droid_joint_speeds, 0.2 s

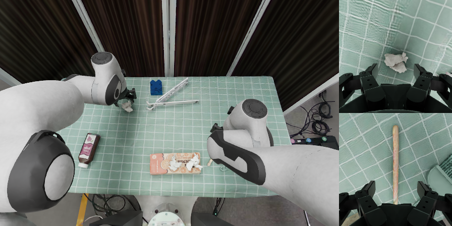R joints -49 3 50 -151 -5 153 -13, 426 -241 87, 0 0 -100, -46 -89 0, 74. L joints 5 28 -7 -115 5 142 -67, 603 229 66, -1 -1 -100, 29 -96 0, 63. Camera 200 -11 881, 40 2 -92, 4 -100 0

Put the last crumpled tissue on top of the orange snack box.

[0.00, 0.00, 0.00, 0.00, 0.00, 0.00, 0.00, 0.13, -0.04, 0.12, 0.04, 0.02, 0.02, 0.11, -0.02, 0.25]
